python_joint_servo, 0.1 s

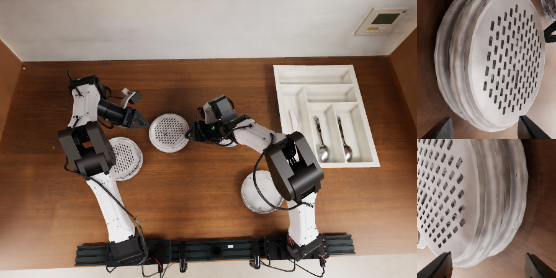R joints 29 124 78 -13 -37 34, 382 77 49, 7 72 -69, 11 -69 -72, 47. L joints 15 146 124 -93 42 50, 423 251 73, -12 -74 -66, -35 -59 73, 42. Camera 35 45 931, 36 -3 -93, -3 -100 2
right.servo_j([0.505, 2.173, 1.366, -0.221, -0.637, 0.596])
right.gripper.move(0.047)
left.servo_j([0.258, 2.540, 2.171, -1.615, 0.739, 0.864])
left.gripper.move(0.042)

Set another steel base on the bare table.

right.servo_j([0.471, 2.103, 1.358, -0.273, -0.644, 0.556])
right.gripper.move(0.046)
left.servo_j([0.283, 2.579, 2.250, -1.678, 0.723, 0.889])
